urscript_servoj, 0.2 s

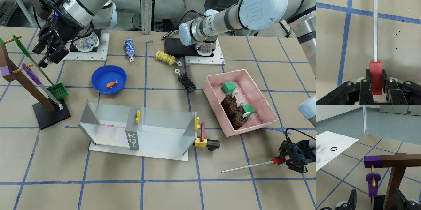R joints 105 -99 117 -134 -143 61, 471 -330 377, 44 -71 -54, -85 -52 0, 64. L joints -60 -134 -72 -67 83 -250, 718 594 52, 2 -13 -99, -99 -17 1, 20. Camera 874 6 796, -50 7 -87, 2 100 7
servoj([1.8320, -1.7209, 2.0500, -2.3328, -2.5037, 1.0687]) # right
rq_move(67) # right
servoj([-1.0522, -2.3380, -1.2530, -1.1634, 1.4455, -4.3586]) # left
rq_move(196) # left

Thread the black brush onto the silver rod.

rq_move(66) # right
servoj([-1.0524, -2.3329, -1.2540, -1.1639, 1.4464, -4.3589]) # left
rq_move(254) # left
